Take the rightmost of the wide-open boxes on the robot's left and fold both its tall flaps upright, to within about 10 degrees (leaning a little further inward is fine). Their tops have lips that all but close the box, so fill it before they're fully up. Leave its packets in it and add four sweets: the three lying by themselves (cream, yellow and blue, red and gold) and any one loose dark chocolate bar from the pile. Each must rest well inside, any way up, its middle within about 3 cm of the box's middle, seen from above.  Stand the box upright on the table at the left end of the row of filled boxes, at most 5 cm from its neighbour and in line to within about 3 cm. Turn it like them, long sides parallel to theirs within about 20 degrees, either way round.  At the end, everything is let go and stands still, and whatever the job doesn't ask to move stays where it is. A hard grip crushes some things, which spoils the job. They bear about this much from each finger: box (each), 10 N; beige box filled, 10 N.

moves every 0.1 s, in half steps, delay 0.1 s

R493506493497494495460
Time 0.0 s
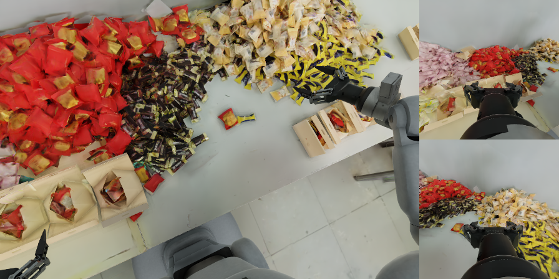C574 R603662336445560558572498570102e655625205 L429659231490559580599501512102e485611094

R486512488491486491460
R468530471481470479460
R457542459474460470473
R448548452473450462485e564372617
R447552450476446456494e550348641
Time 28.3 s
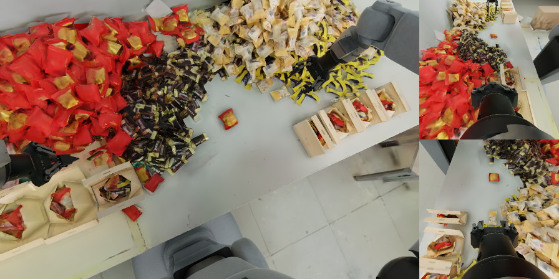C574 R610687338473595483448500585063e642561281 L452671271547585522541501409000e401550185

R495498503
R495498503
R498498502
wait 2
R496510501
R492522501
R486546496
R482560495
R485554492
R491540493e495528505
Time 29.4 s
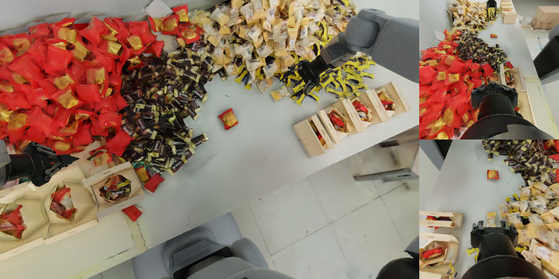C574 R606696338473595484448500586063e639564284 L452671271547585522541501409000e401550185

R495526495e502522500
R497522495
R501512496500502500461
R500506498500500500461
R500502498500500500470
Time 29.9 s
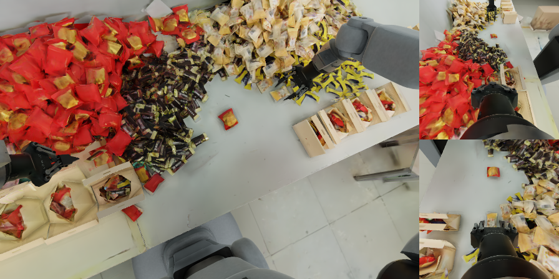C574 R605701337473595484448500586045e638568285 L452671271547585522541501409000e401550185

R502502500500500500489
R502502498
hold
hold
R500500498500500498506
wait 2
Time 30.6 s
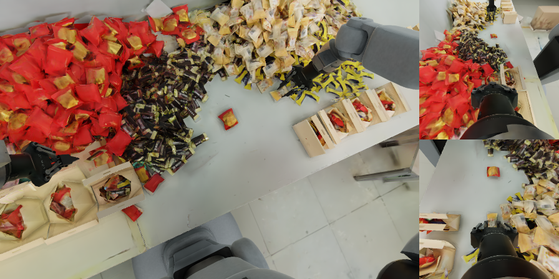C574 R605701337473595484448500586028e638568284 L452671271547585522541501409000e401550185

hold
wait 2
R492486497497500504500
R485470492497500506500
R462434480494500511500
R444406469492500515500
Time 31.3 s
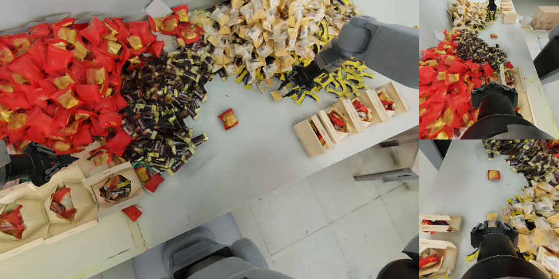C574 R604697335471594482448501586028e640567283 L452671271547585522541501409000e401550185

R421398460493500517500
R406404450493500517500e549488455
R391430433494500513500e542500460
R381450428497500510500
R376470419499500506500
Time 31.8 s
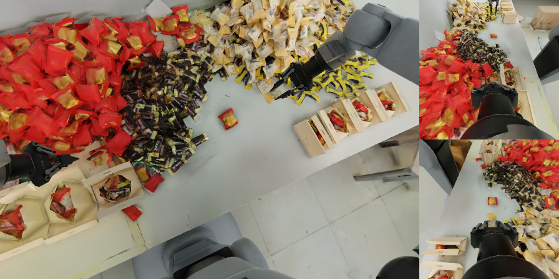C574 R584677322461589477450501587028e649562274 L452671271547585522541501409000e401550185

R376482419
R377490415499500504500
R375490415e487516516
R377492413e480522523
R378492411498500502500
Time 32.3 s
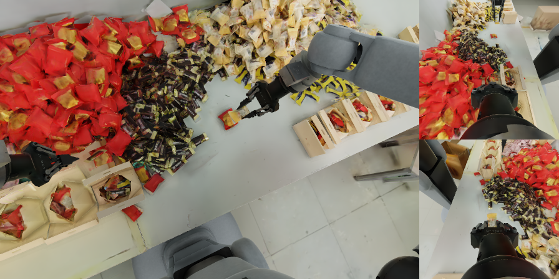C574 R554674304459589478453500588028e648562276 L452671271547585522541501409000e401550185

R380492411
R380494411500498502500
R382494412500500500500e440524548
R384494410e430532550
R380492409
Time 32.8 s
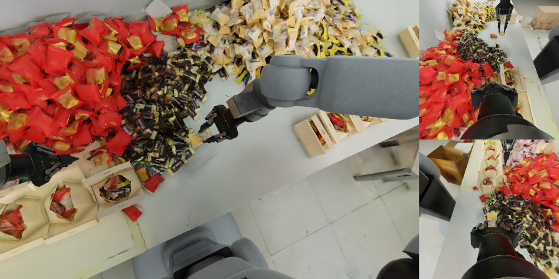C574 R525673284458589480456500590028e635566286 L452671271547585522541501409000e401550185

R382494412498500502500
R381496414
R379498415
R376500421500500502500e363514538
R375502427e348492530
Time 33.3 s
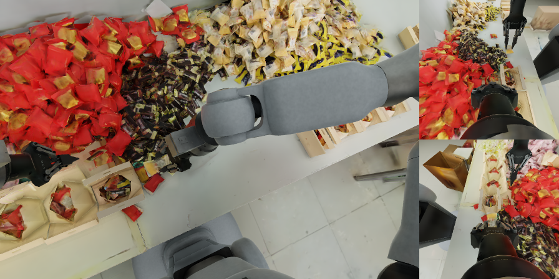C574 R496672264458588479457501590028e610573297 L452671271547585522541501409000e401550185

R395506444
R407506456
R435506472500502500500e417488500
R457504479e439476499
R482502497
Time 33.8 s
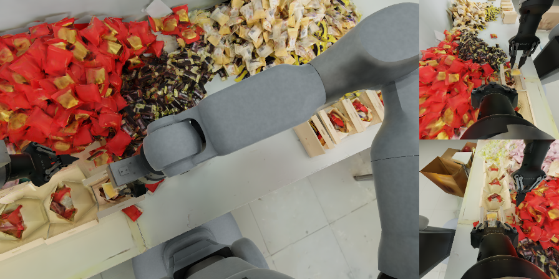C574 R474673252457588480458501591028e583573301 L452671271547585522541501409000e401550185

R492500501
hold
hold
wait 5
R490510497
R483522491503500496500
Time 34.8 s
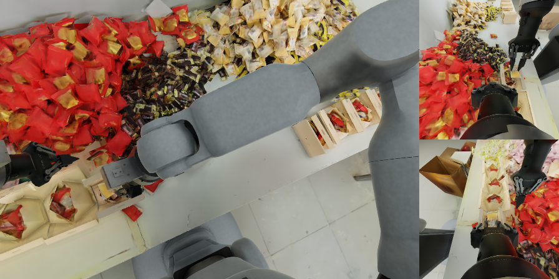C574 R472674252457588480458500591028e578571301 L452671271547585522541501409000e401550185

R479544489e441496491
R480556487501500494500e433494490
R496556501
R503548507
R511540506500500500514e486500498
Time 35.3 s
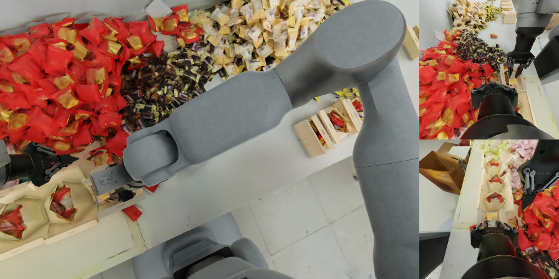C574 R468684250460590481458500591028e568571299 L452671271547585522541501409000e401550185

R510530501500500500509e484490496
R507514505502500498506
R504506503
hold
hold
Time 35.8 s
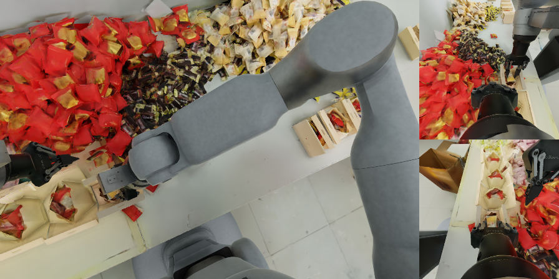C574 R469689250460590481458500591037e567571299 L452671271547585522541501409000e401550185

hold
R506484503
R511466506
R521428511
R530402513
R543412523500512502500e559416499
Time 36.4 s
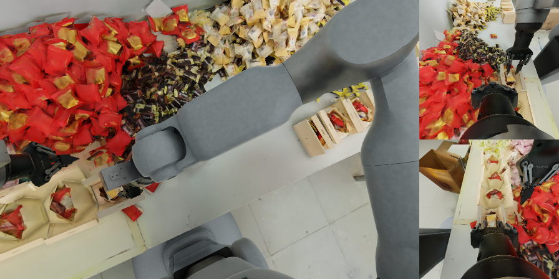C574 R473680252461590482459500591037e572565299 L452671271547585522541501409000e401550185

R552438530500522502500e563426495
R584476545502536498540
R603496558502550498540
R621508558498556500533
R623508559498558500514e626496482
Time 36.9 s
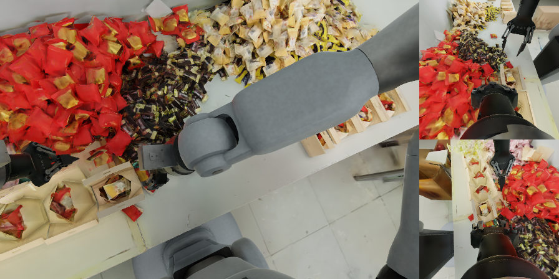C574 R491670265457590497489499599070e593554299 L452671271547585522541501409000e401550185

R626510561496562499505e621496473
R624506563498562500500
R626510565498560498500
R622514563498558500500
R620522566500554500500e620538439
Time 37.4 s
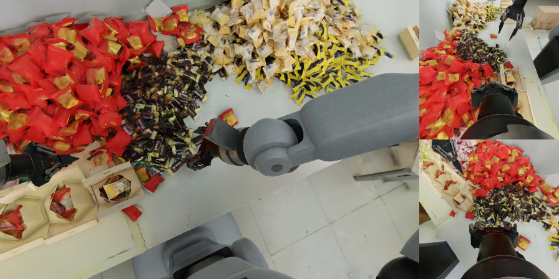C574 R522673283461590519543500590079e624556291 L452671271547585522541501409000e401550185

R620532564498552500500e615546432
R614544561498546500500
R612552563498542500500
R599550553498532500500
R582544545500526500500e550530451
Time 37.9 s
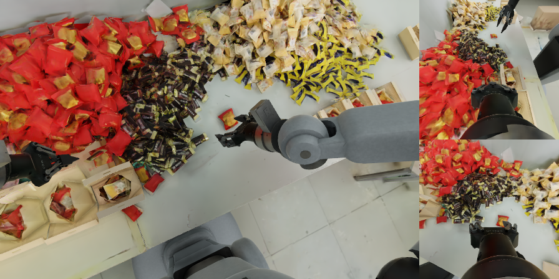C574 R550682299472590532575500567079e647564277 L452671271547585522541501409000e401550185

R556532531500518500500e533524466
R536520519500512500500
R513508510
R503502505
hold
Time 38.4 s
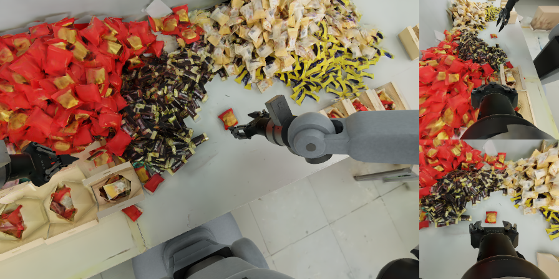C574 R560687305476591535582500557079e653568271 L452671271547585522541501409000e401550185

hold
R495512503
R493522507
R488542514500504500500
R483556520
R487550516500504500500
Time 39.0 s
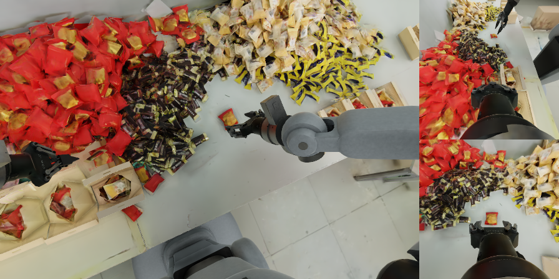C574 R558693307476590536583500556079e649569275 L452671271547585522541501409000e401550185

R492538513e479524519
R493526509
R495520507
R495510503500500500461
R498504502500500500461
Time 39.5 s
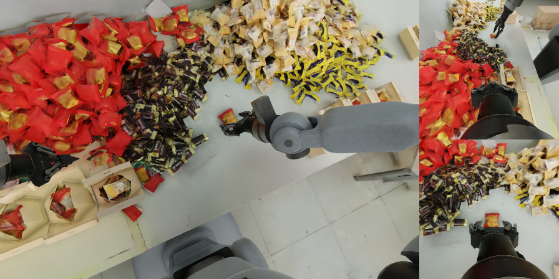C574 R557701310477590536584500555075e643573280 L452671271547585522541501409000e401550185

R498500502500500500470
R498500502500500500488
R498500500500500500494
R500500500500500500494
R500500500500500500494
R500500500500500500504
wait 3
R495482495500500500506
R489466492
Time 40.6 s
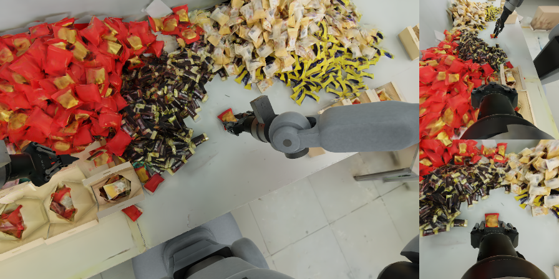C574 R557701310477591536584500555046e643573280 L452671271547585522541501409000e401550185

R470426483503496505500
R457396475507494505500
R433390458505482507500
R417398443503468507500e512492490
R405430431503450505500e491500509
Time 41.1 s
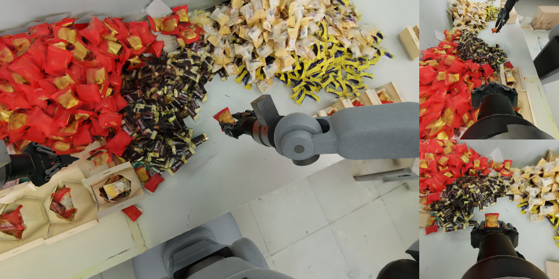C574 R547682303472589536579500562046e645568278 L452671271547585522541501409000e401550185

R394458422503438505500
R390482411500430500500
R388486413500426500500
R387488417500426500500
R390490421502426500500
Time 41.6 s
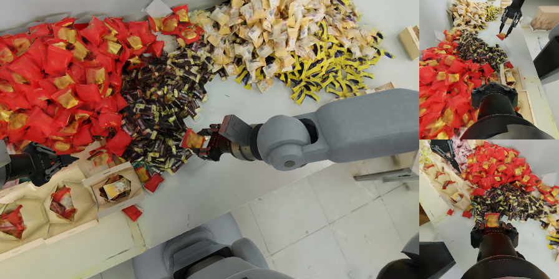C574 R521674282455588514531501595046e633566287 L452671271547585522541501409000e401550185

R388492425502430500500
R388494425502434500500e351462551
R385498432502444500500e341464539
R385502441502452500500
R398504455502466500500
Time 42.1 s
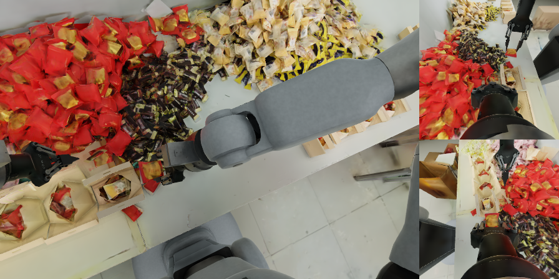C574 R493673261455588487474501597046e600559299 L452671271547585522541501409000e401550185

R408506464502476500500
R439506475502484500500e412478495
R462504484500490500500e435472490
R488504500
R495502503
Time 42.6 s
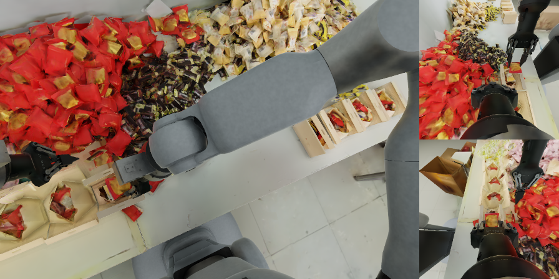C574 R476673253457588480458501591046e577557300 L452671271547585522541501409000e401550185

hold
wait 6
R492514497502500498504
R485528494
R481546489503500496500
R483556491503500494500e452532495
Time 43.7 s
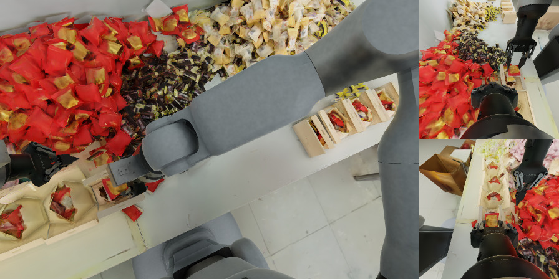C574 R474677253458589481458500591046e573558299 L452671271547585522541501409000e401550185

R491548495501500496514
R498536500500500498509
R502520502500500500506
R500508498
hold
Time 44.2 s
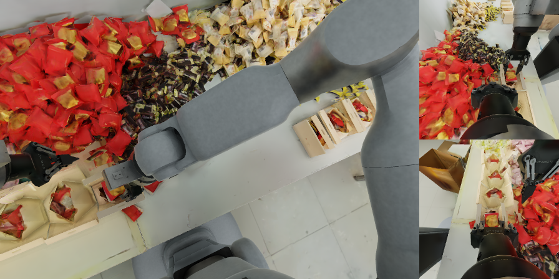C574 R472685252460590481458500591055e567563299 L452671271547585522541501409000e401550185

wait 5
R505484505 L502500498
R509470505 L505502497
R518446503 L511508494
R525432498 L516514490
R531448470 L523520483
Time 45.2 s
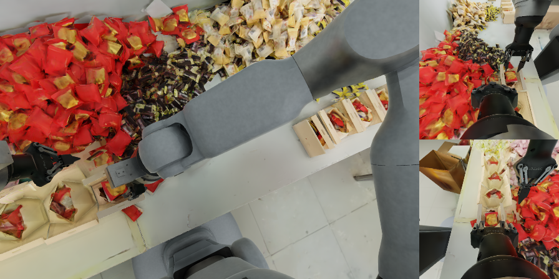C574 R475679253460590482458500591055e571559299 L453672270547585522541501409000e401550185

R534470444 L527524482
R544492409e492490497 L531530482
R547498398e482500497 L531534484498498500500
R544504405 L527532492
R536504420 L527530498
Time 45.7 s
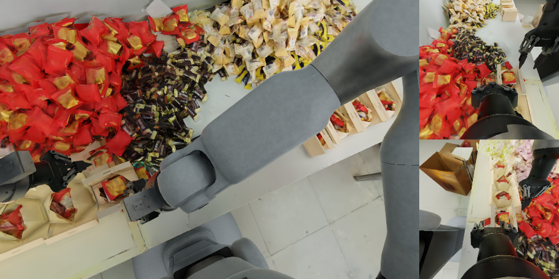C574 R483674238459590483459499591055e573556299 L459679268547585523542501409000e401552187

R517516452495498503500 L522526503
R506530471495498507500 L516524504
R494552485 L509520505
R480560485 L507516505
R478548487 L506510503
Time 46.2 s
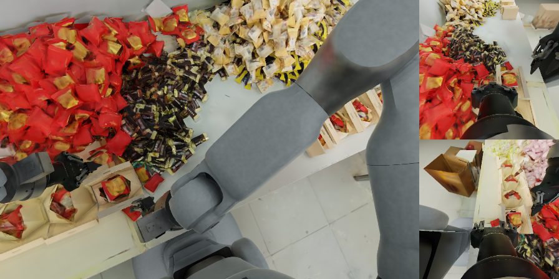C574 R485681229457588480458499591055e570564299 L463685268547585522542500409000e402555192

R485534492 L506506503
R489516506e502524500 L507502495
R489504519e514514504 L508500487
R486494528 L511498477
R483492530 L512498475
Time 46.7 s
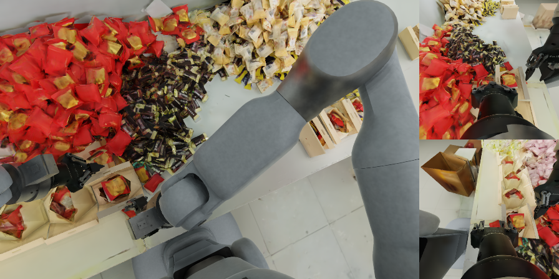C574 R482687230457588480458500591055e567570299 L464686267547585522542501409000e402556193

R485494532 L511496477
R485494530 L509498481
R491496519 L505498491
R495496509 L503498496
hold
